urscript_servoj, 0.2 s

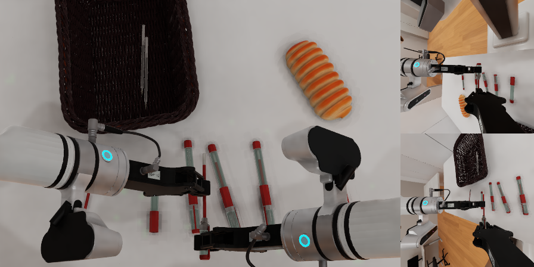R joints 19 92 -123 -109 76 59 42, 214 1 139, -1 71 -70, 1 -70 -71, 13. L joints -39 -81 -45 -92 80 -45 146, 285 10 138, 1 -71 -70, -3 70 -71, 3. Camera 150 -2 848, 28 2 -96, 2 -100 -1
servoj([0.3373, 1.6041, -2.1448, -1.8989, 1.3234, 1.0331, 0.7360]) # right
rq_move(201) # right
servoj([-0.6861, -1.4101, -0.7855, -1.6130, 1.3945, -0.7812, 2.5502]) # left
rq_move(241) # left

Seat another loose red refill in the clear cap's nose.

rq_move(255) # right
servoj([-0.6743, -1.3994, -0.7745, -1.6477, 1.4137, -0.7681, 2.5273]) # left
rq_move(255) # left
